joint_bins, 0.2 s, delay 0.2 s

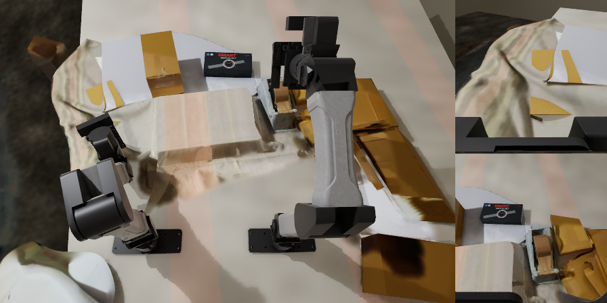R joints 1 80 101 -61 0 0, 337 -194 324, 76 2 -65, 2 -100 0, 73. L joints 23 82 19 42 -8 -2, 323 359 53, 80 49 -36, 52 -86 -1, 30. Camera -143 -16 866, 46 -3 -89, -1 -100 2

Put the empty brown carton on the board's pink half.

128 128 128 128 128 128 253 128 147 129 147 128 127 104
